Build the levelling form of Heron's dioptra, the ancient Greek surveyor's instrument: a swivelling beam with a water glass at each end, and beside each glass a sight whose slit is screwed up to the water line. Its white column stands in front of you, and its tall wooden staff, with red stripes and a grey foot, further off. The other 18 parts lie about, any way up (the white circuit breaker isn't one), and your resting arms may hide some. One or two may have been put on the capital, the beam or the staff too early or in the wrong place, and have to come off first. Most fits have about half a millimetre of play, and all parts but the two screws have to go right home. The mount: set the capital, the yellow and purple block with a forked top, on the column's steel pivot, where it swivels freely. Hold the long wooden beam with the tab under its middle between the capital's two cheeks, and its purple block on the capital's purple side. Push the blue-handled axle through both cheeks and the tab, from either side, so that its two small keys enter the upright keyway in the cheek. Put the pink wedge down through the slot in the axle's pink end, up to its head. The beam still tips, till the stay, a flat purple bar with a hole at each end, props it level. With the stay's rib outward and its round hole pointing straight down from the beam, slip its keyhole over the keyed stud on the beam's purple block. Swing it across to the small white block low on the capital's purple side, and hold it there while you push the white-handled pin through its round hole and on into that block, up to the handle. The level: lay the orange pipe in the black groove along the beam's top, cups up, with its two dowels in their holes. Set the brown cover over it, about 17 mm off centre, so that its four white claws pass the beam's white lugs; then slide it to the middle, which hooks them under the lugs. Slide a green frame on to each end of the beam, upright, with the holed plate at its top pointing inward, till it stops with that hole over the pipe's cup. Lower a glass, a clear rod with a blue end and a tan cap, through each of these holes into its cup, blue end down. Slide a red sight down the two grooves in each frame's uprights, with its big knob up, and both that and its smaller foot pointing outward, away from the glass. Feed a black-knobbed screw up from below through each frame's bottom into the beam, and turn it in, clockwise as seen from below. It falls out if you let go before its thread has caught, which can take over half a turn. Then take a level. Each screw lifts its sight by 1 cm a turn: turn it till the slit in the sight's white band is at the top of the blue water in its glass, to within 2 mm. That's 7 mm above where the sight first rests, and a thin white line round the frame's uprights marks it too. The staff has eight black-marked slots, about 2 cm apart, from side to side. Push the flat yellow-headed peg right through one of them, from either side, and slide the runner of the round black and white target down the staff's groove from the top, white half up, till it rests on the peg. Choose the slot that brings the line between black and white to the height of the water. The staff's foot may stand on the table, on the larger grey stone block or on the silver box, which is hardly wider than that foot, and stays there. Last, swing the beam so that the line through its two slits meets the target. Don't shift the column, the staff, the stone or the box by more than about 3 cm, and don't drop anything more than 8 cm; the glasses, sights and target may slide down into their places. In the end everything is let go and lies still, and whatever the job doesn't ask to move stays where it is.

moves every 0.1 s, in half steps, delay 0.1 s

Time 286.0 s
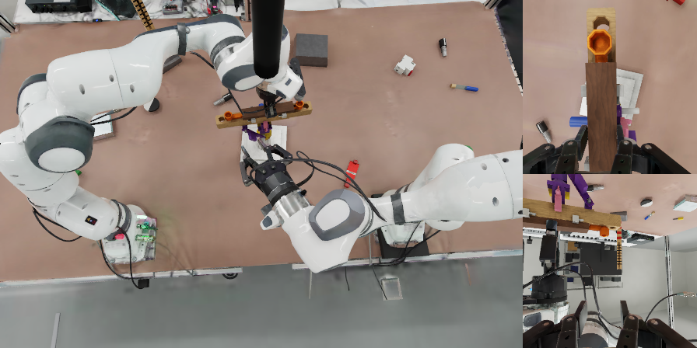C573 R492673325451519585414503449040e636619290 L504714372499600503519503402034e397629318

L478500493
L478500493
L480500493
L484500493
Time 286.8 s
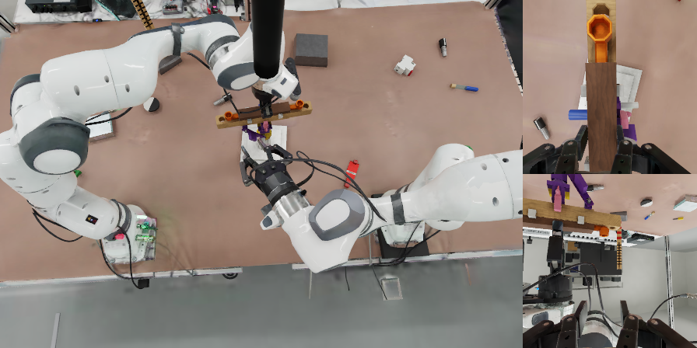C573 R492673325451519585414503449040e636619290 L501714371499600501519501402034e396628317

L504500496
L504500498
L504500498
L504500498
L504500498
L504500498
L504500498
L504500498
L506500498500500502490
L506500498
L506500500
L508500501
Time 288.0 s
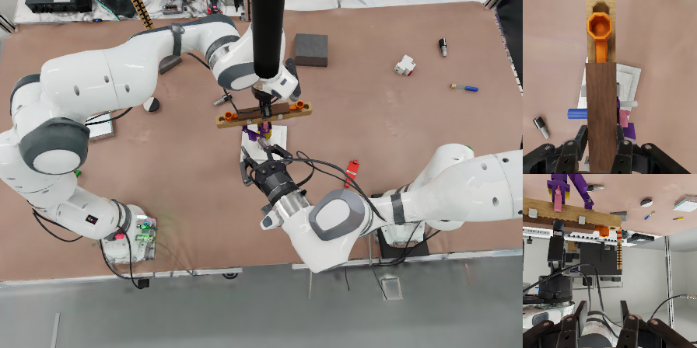C573 R492673325451519585414503449040e636619290 L500714371498600501519501402034e396628317

L508500501
L508500501
L508500501
L506500502
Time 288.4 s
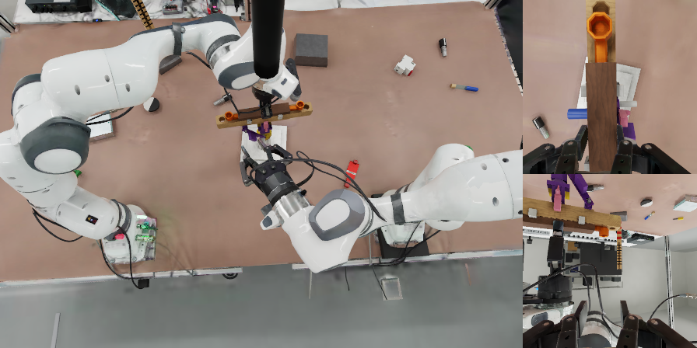C573 R492673325451519585414503449040e636619290 L500714371498600500519500402034e396628317

L506500500
L506500500
L506500500
L506500502
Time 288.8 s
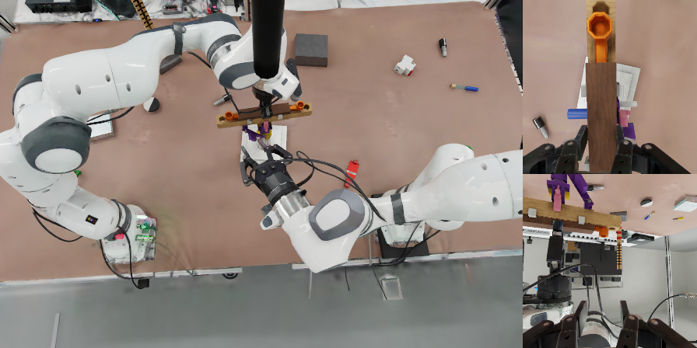C573 R492673325451519585414503449040e636619290 L501714371497600500518501402034e396628317

L506500502
L506500502
L504500502
L504500502
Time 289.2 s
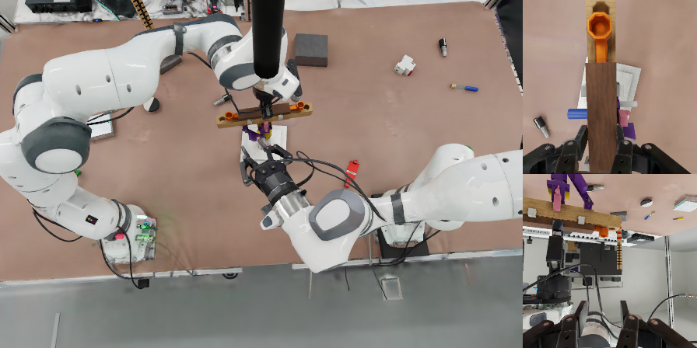C573 R492673325451519585414503449040e636619290 L501714371497600501518501402034e396628317

L504500502
L508500501
L512500501504500500490
L510500501
L508500501
L506500500
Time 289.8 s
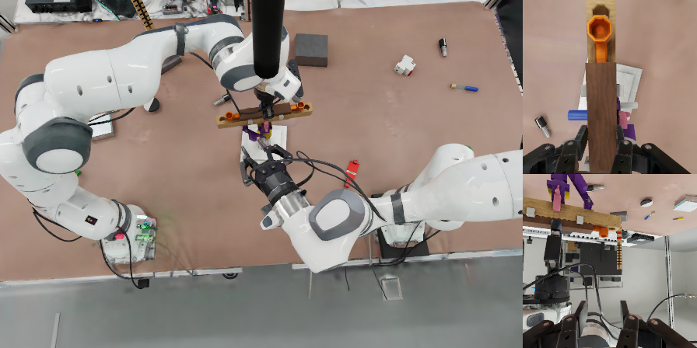C573 R492673325451519585414503449040e636619290 L502714371497600502519503402034e397628317

hold
hold
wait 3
L500500500500502500526
L500500500500502500526
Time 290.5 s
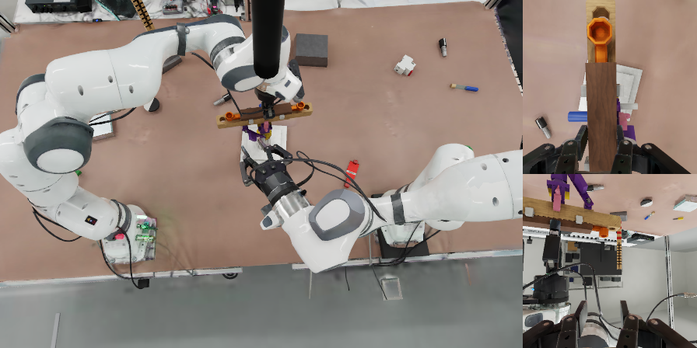C573 R492673325451519585414503449040e636619290 L502714371497600502519503402034e397629317

L500500500500502500526
L498500502500500500519
L493498508500500500506
L489496511
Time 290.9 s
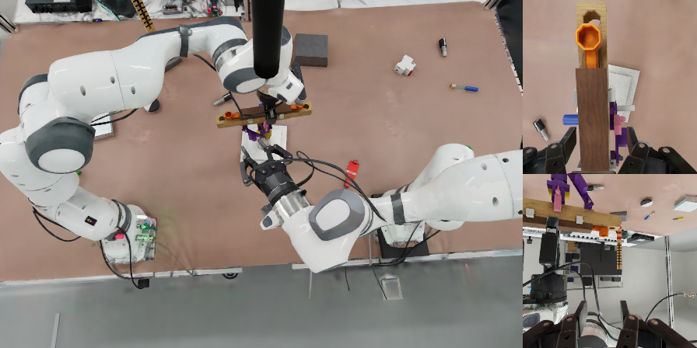C573 R492673325451519585414503449040e636619290 L503715369497600502517502402060e398629318

L489496511
L489496509
L490498505
L492498501
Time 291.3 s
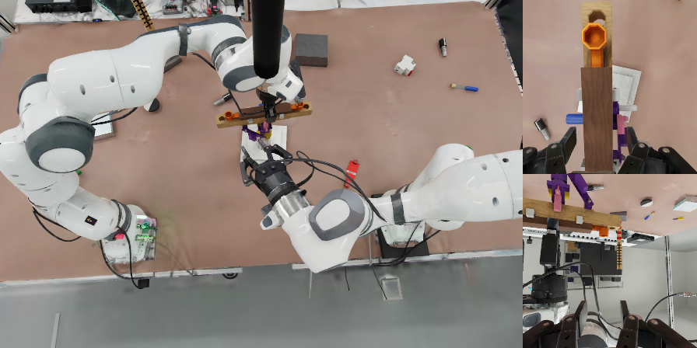C573 R492673325451519585414503449040e636619290 L503714371497600502518502402060e398629318

L494498500
L496498498
L496498496
L496498496
L496498496
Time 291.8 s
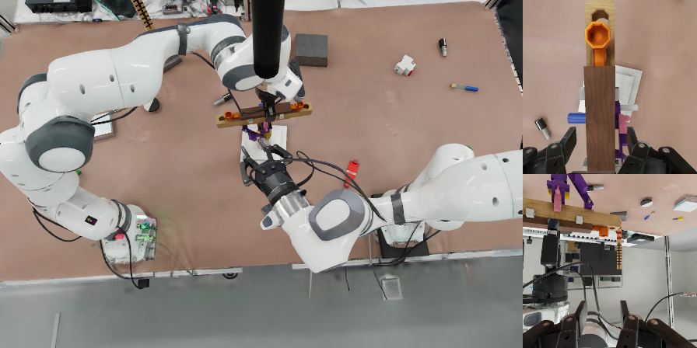C573 R492673325451519585414503449040e636619290 L503714371497600502518502402060e398629318

L496498496
L496498496
L496498498
L496498498
L494498498
L494500498
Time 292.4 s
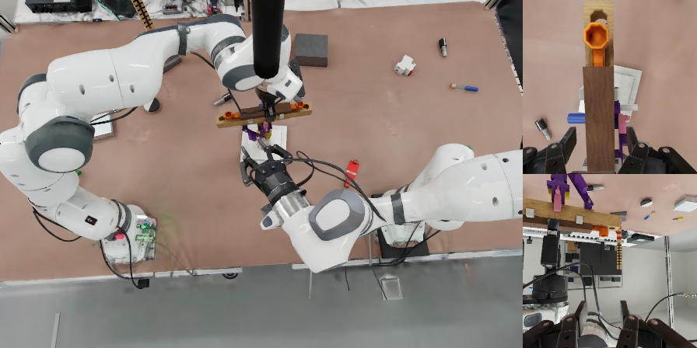C573 R492673325451519585414503449040e636619290 L503714371497600502518502402060e398629318

L494500498
L494502498
L496502498
hold
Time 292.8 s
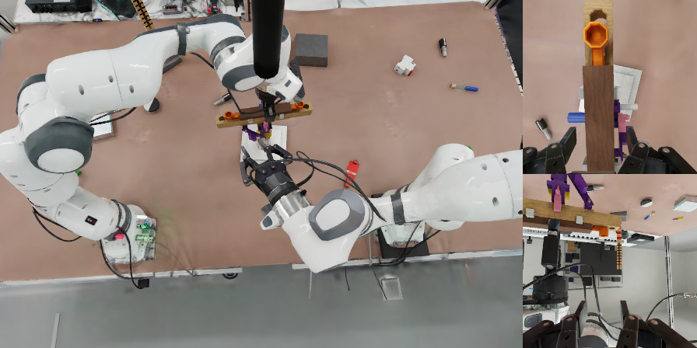C573 R492673325451519585414503449040e636619290 L502714371497600502518503402060e397629318

hold
hold
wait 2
R514502505498506500540 L500492498
R525502512496510502540 L500486498
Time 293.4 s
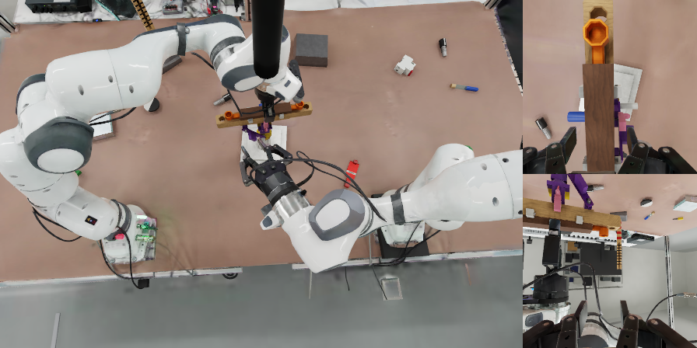C573 R492673325451519585414503449040e636619290 L502714371497600502518503402060e397629317

R560506526488524505540 L498466498
R594504538483538509529 L496448498498498500500
R629504550481552513517 L482424497490496499500
R653504554479560517505 L470406494484494497500
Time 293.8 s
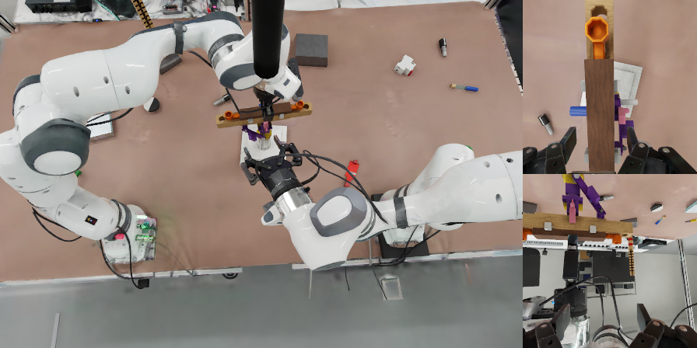C573 R500675329462526589408498461079e638619290 L500710370495600503518503402060e396628316

R665510557477566519500 L442398494472490494500
R671514557477570521500 L420396493464488494500
R671516555479572523500 L400402494452484491500
R669520553479574523500 L390406495445480488500
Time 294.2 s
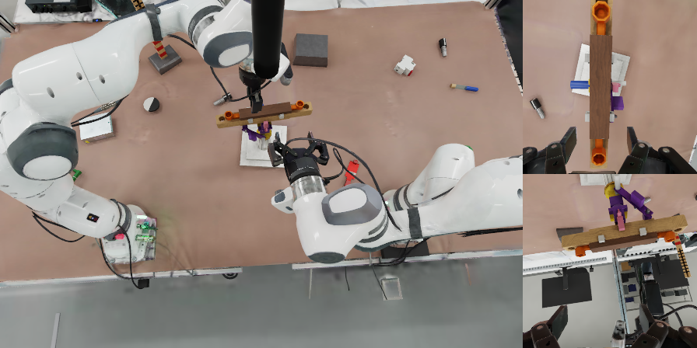C573 R523678337491537592401487495082e645621287 L490696368496599488523490403060e391625313

R665524551480576525500 L398420501435476484500
R665526551482578525500 L409432508429474479500
R663528549484580525500 L435450518427474475500
R663528547486580523500 L456464527426474471500
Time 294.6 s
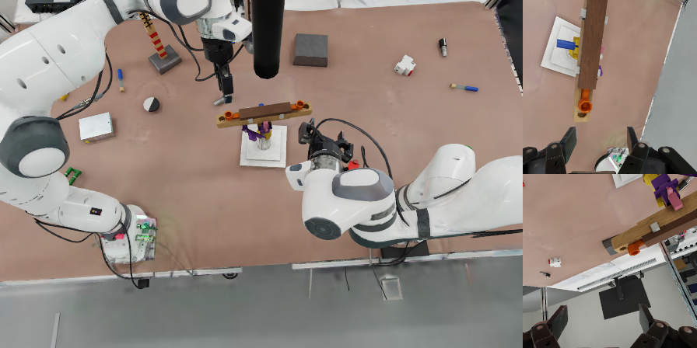C573 R548683344521549585409477536082e650622285 L471684366505590457534458416060e385623313

R662528542488580523500 L485486543426474465500
R660530538490580523500 L506502559424474463500
R658530534490582523500 L527526578426474459500
R658532530492582524500 L540542593429474455500
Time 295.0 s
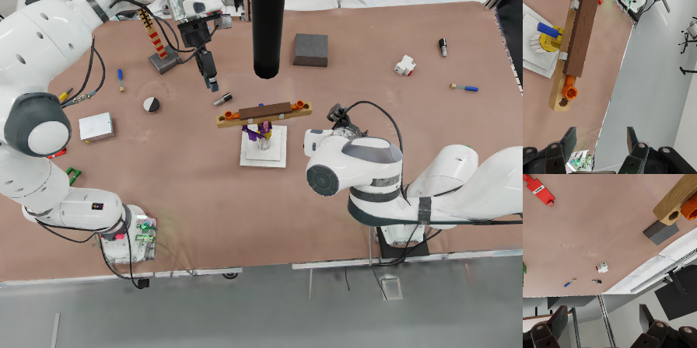C573 R570688351545560566435472571082e654624282 L465681370527566430535426443060e380627323

R657532526494584524500 L553562608433474454500
R655534522497584522500 L563576616437474454500
R651536518497584522500e519520461 L572594621445474456500
R649536516497584520500e512520463 L582606626453474457500
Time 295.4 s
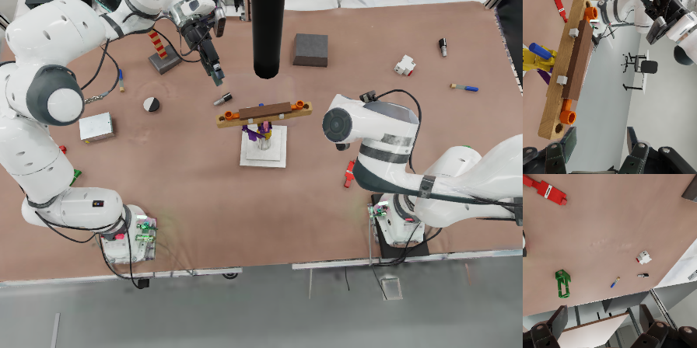C573 R592695357560570540474470592082e656626278 L470689382549532419522405476060e378638341

R646538511497584520500 L583608616462478464500
R644538509499586520500 L579606605470482468500
R640540505499586518500 L569584583479486477500
R638540503501586516500 L560566564487490485500
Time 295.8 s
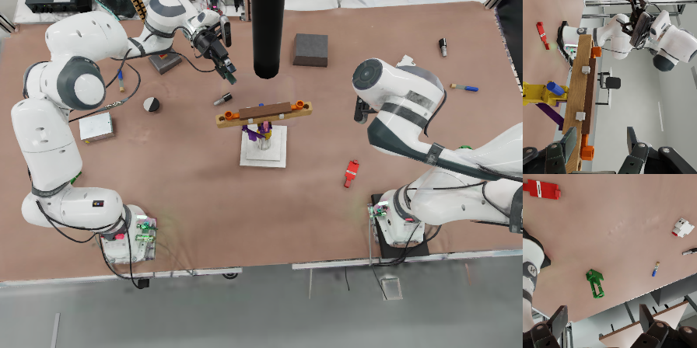C573 R614701361562577511518472594082e657628274 L478703396562506421505400497060e378656356

R632542502501586516500 L545540543493494492500
R626544504503586516500 L534524530496496496500
R624544506503586514500 L529516522
R622544506503586512500 L525514516
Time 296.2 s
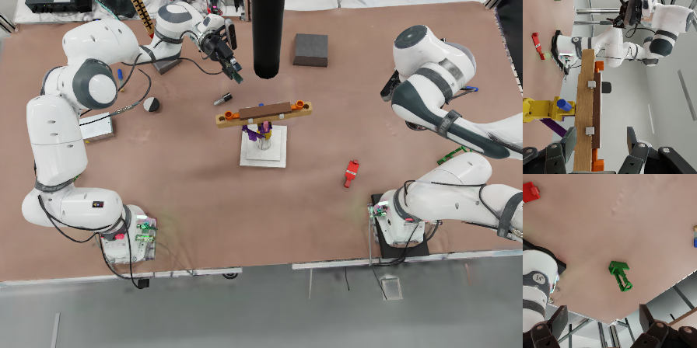C573 R634709362553584484559477578082e654628271 L482708400564500423500400500060e379666362

R622546508501586510500 L523518514
R621548512500586506500 L521520511
R623550514498586504500 L519520511
R627548516494588502500 L515518511
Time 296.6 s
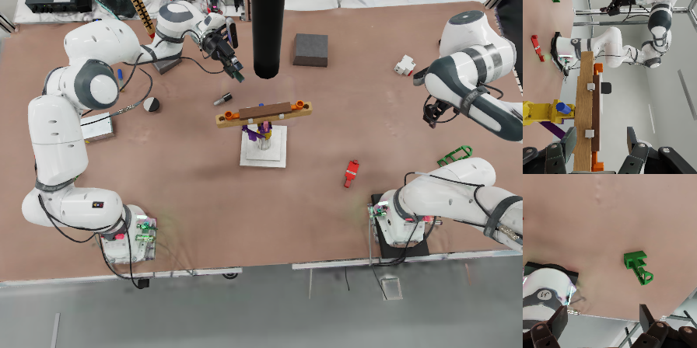C573 R651717362531589468588485544082e650627270 L483708401564499423499400500060e380667362

R629546518492588501500 L509512509
R629544518490588501500 L502506506
R625546516490588503500 L498500504
R621550514490588505500 L496496502
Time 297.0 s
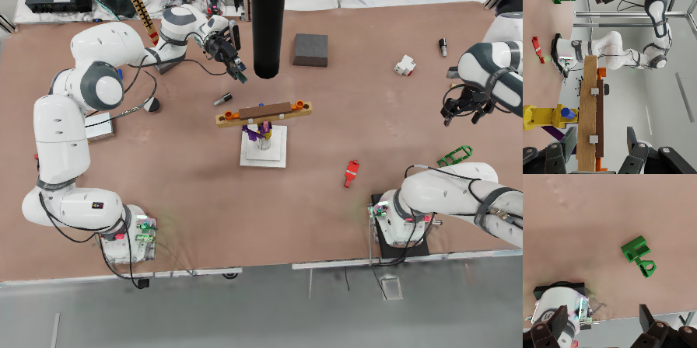C573 R670726363506591459600493497082e647623280 L485711403564498424499400502060e381670363

R621552512488588505500 L496496498
R622554508488586505500 L498496496
R620558504486586505500 L498498494
R618564500486586505500 L498498494
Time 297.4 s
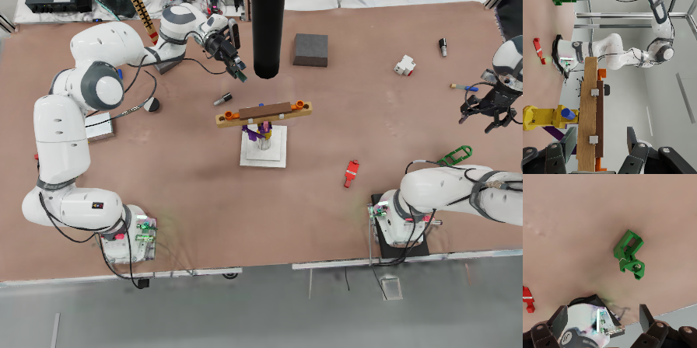C573 R684733363483590461591500459082e646620293 L485710403565498424500400502060e381670363

R611562495484578505500 L496498494
R605560493484572505500 L496498494
R583548493484552503500 L496498496
R564536496486536501500 L496498494
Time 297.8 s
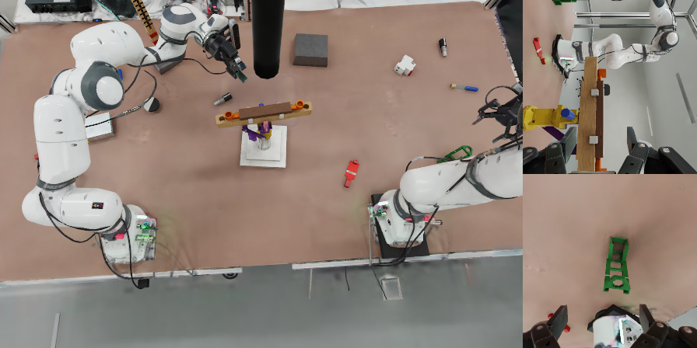C573 R698742362462588471566504425082e647619311 L485710403565499424500400502060e381670363

R542522499488518499500 L496498494
R526512502492506499500 L496500494
R516504503494502500500 L496500494
R512502501 L496502496
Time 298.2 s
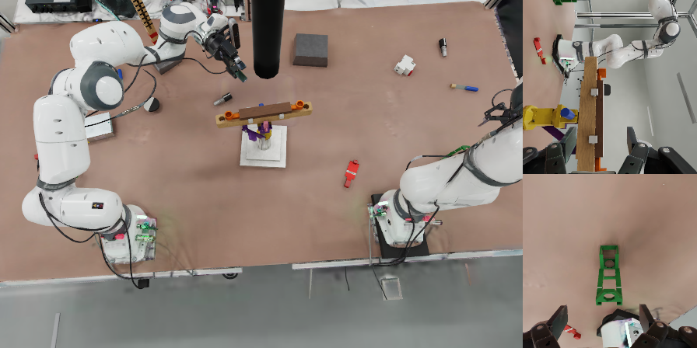C573 R703745362459587473557501418082e648621321 L485710403564499424500400501060e381670363

R512502501 L498500496
R510502501
R510502499
R506504498
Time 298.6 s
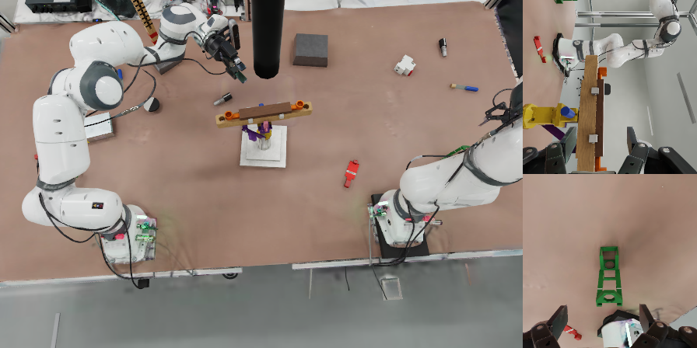C573 R704745362459587473557501418082e648621321 L485710402564499423501400502060e381669363

R502502498
hold
hold
R498496500
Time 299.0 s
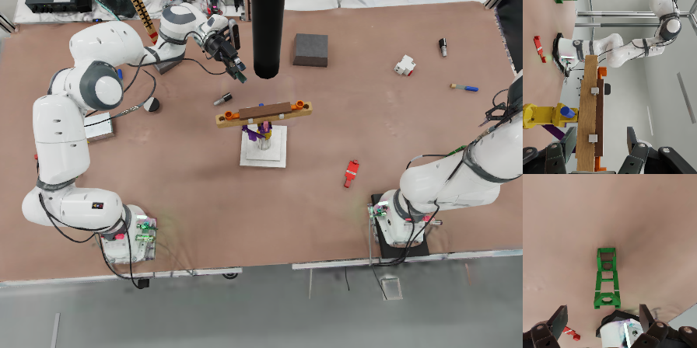C573 R704746362459587471557499418082e648622324 L485710402564499423501400502060e381669363

R498496500
R498496500
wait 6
R496504500
R496508500
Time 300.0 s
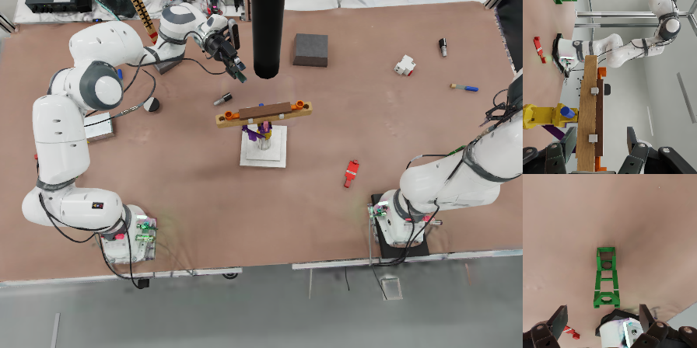C573 R705746362459586471557499418082e648622325 L485710402564499423500400501060e381669363

R496524498
R494538496
R494558494
R499574492
R501584490
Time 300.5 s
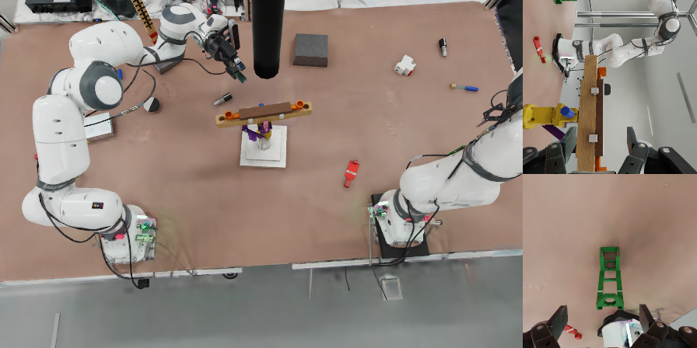C573 R703749362458586473557502418082e649622326 L485710402564499423500400501060e381669363

R503588488
R505590488
R505588488
R505586488
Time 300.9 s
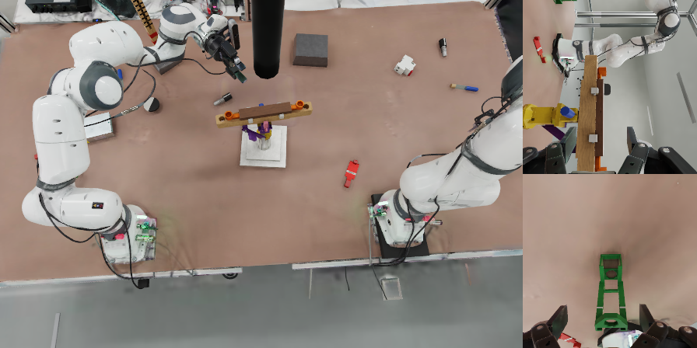C573 R702760362457586473556502417082e649625333 L485710402564499423500400501060e381669363

R505586486496500498500
R505582486
R505580484
R503574482
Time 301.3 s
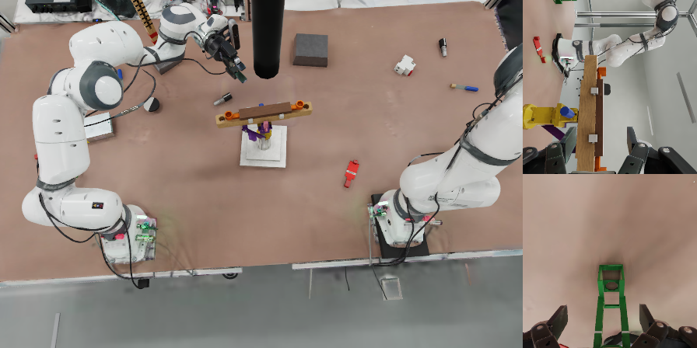C573 R701769361457586473556502417082e651629341 L485710402564499423500400501060e381669363

R499568482
R495560482
R493554480
R493548480
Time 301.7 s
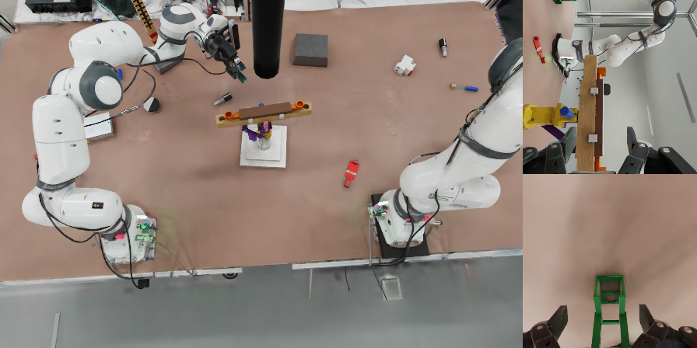C573 R700777360456585472556501417082e652632346 L485710402564499423500400502060e381669363

R493544480
R495538482
R495534482
R499530484
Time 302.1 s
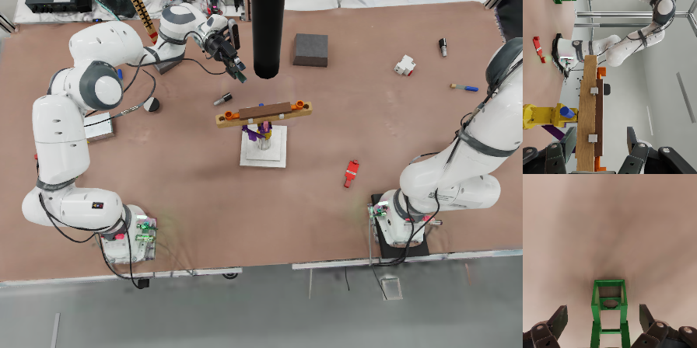C573 R698781359456585472556501417082e652634348 L485710402564499423500400502060e381669363

R501526484
R503522486
R505518486
R505518488
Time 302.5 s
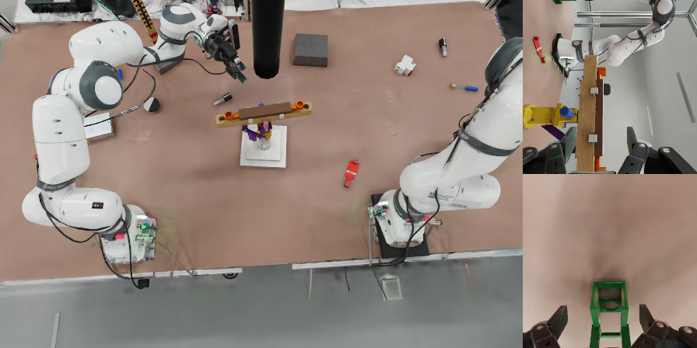C573 R697782359456585472556501417082e652634349 L485710402564499423500400502060e381669363

R505516488
R503514488
R501510492
R500506496
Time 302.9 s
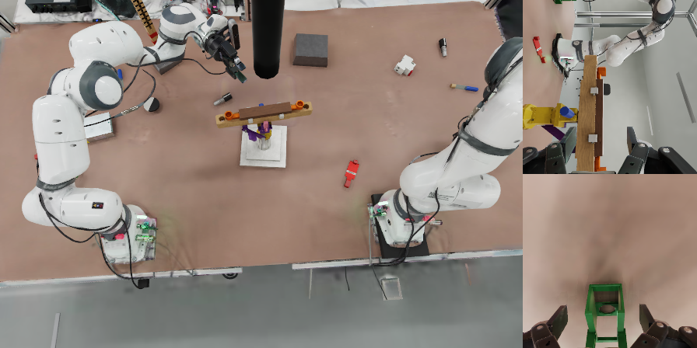C573 R698784357458586471556500417082e653635349 L485710402564499423500400502060e381669363

hold
hold
hold
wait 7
R500498502502500500460
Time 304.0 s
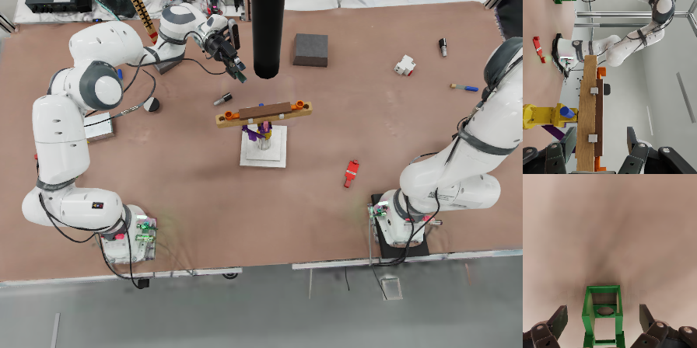C573 R698785357458586471556500417082e653635350 L485710402564499423500400502060e381669363

R500498502502500500460
R500498502500500500460
R500498500500500500460
R500498500500500500460
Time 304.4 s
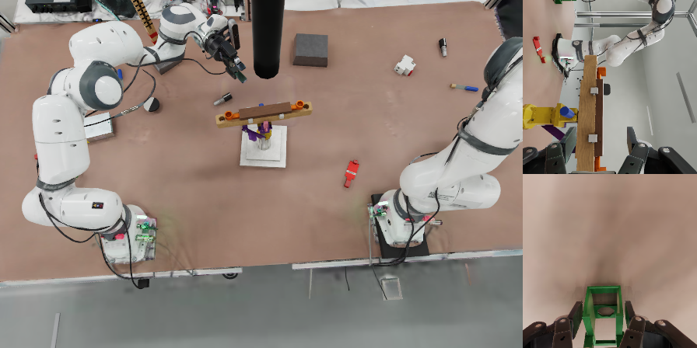C573 R698785357458586471556500417047e653635350 L485710402564499423500400502060e381669363

R500498500500500500460
R500498500500500500460
R500498500500500500460
hold
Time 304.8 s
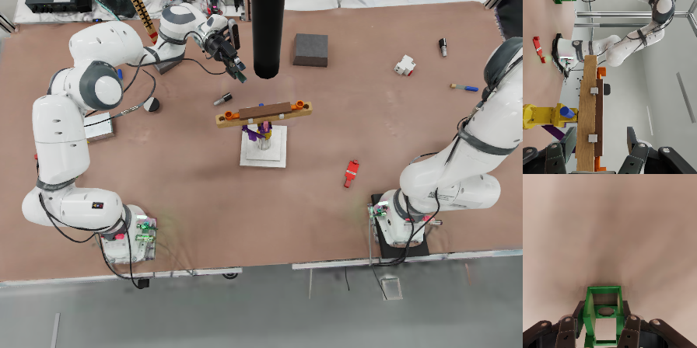C573 R698785357458586472556500417043e652635350 L485710402564499423500400502060e381669363

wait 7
R500490500
R500484500
R496462502
R492442501500496500490
R472414500500486502490
R454394499500480504490
R424380503502468504490
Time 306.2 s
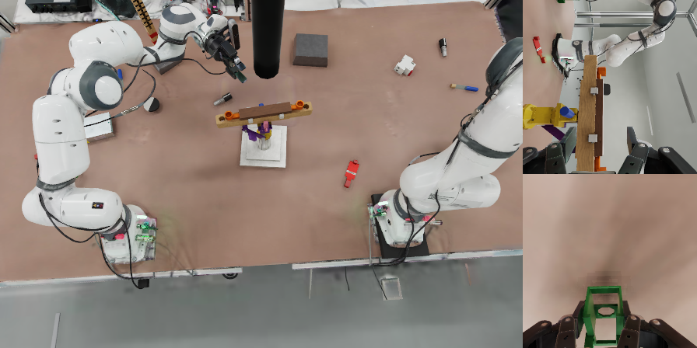C573 R698778358460586470560501420043e651631345 L485710402564499423500400502060e381669363

R400376504504460506490
R379376504506450506490
R369378504505442508490
R364384503508438507490
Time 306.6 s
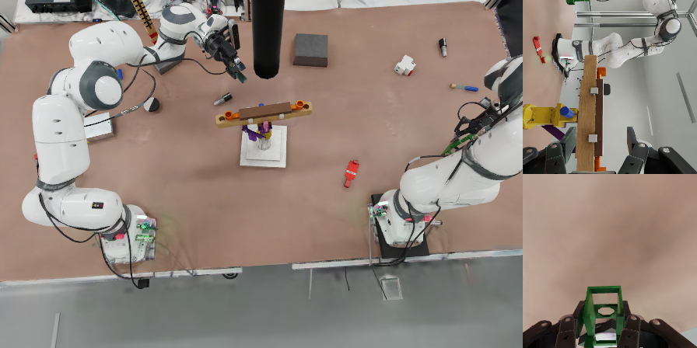C573 R686761360464585462577503436043e646622326 L485710402564499423500400502060e381669363

R365388505508434507490
R368396504506432502490
R372402502504428500490
R374408502504426498490
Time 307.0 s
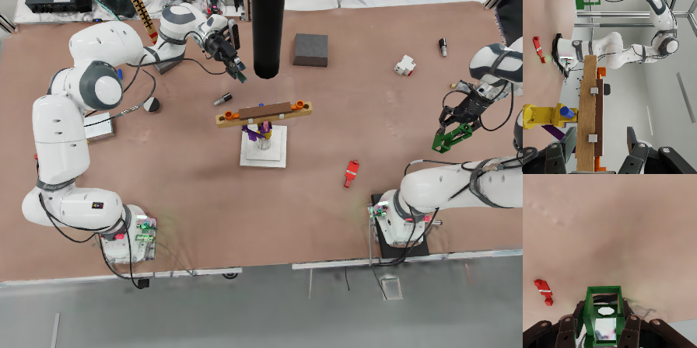C573 R664745363473585454594512466043e644619303 L485710402564499423500400502060e381669363

R378414502502424498490
R379420504504422496490
R381424506504420496490
R379428510504420496490
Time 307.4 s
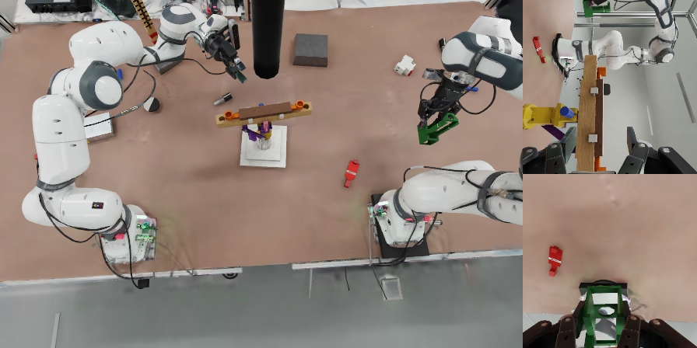C573 R642733365491586450599514505043e645619293 L485710402564499423500400502060e381669363

R377428514502418498490
R371432518502418498490
R364436521502420498490
R358444523500420498490
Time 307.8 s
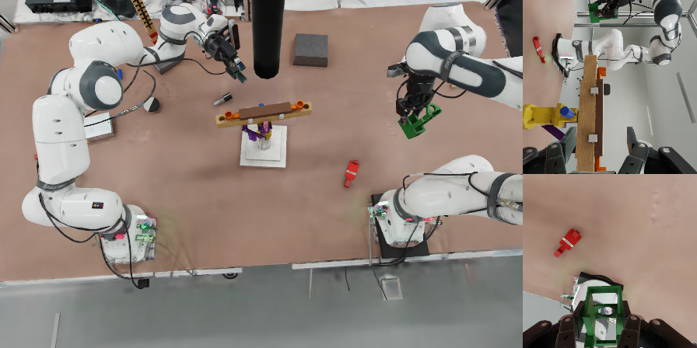C573 R622723368513588454588512547043e645620292 L485710402564499423500400502060e381669363

R356452525500420496490
R354462529498420494490
R352472533499420492490
R349484536499420488490
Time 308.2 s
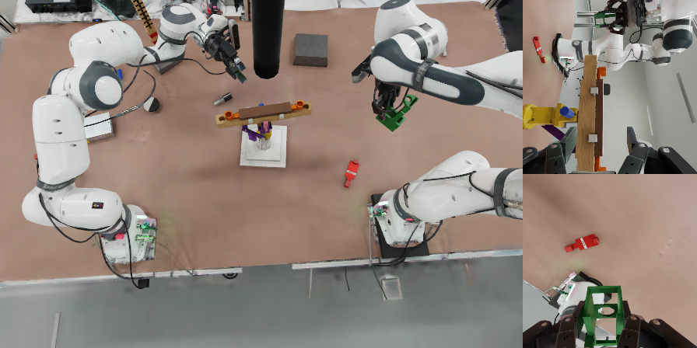C573 R600716370529590467560509579043e642619296 L485710402564499423500400502060e381669363

R349492542501420486490
R351506549505420484490
R348516554509420485490
R352526553509426487490
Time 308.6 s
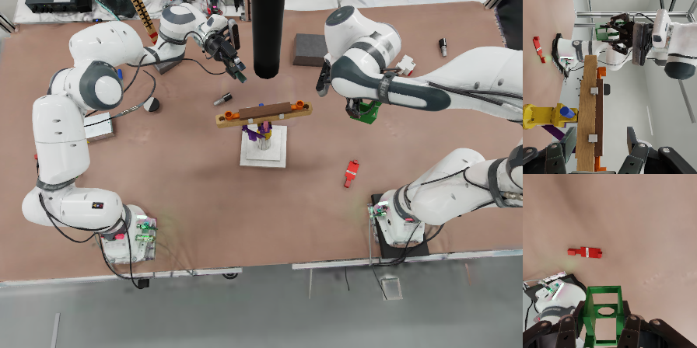C573 R577714372541590484523506597043e632618304 L485710402564499423500400502060e381669363

R355532547509430487490
R375532540507446488490
R394528533507458490490
R424518529505474492490
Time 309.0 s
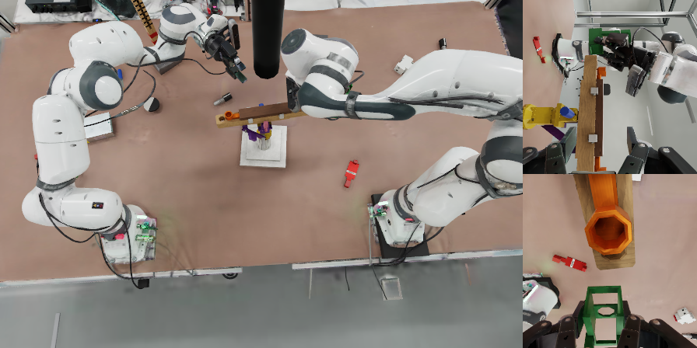C573 R557718375546589503491502600043e621619311 L485710402564499423500400502060e381669363

R448510527504484494490
R470504526504490494490
R482502523504494494490
R489502519504494494490
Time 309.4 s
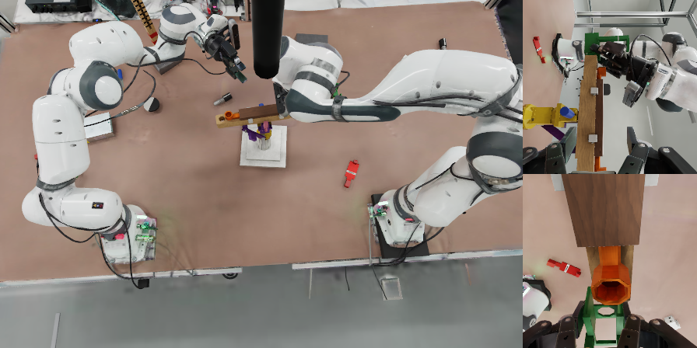C573 R550720376547588506484501599043e615620314 L485710402564499423500400502060e381669363

R491504517504496494490
R491504517504496494490
R491504517502496494490
R491504513502496494490
